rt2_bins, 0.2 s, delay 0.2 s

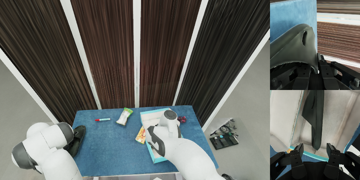R 402 -169 191, 7 4 -100, -85 -52 -8, 51. L 461 498 90, 89 -35 -30, 32 -1 95, 8. Camera -42 -16 1154, 69 3 -73, 3 -100 -2

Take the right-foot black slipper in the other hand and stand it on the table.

0 128 128 124 129 128 128 101 128 128 128 128 128 128 254
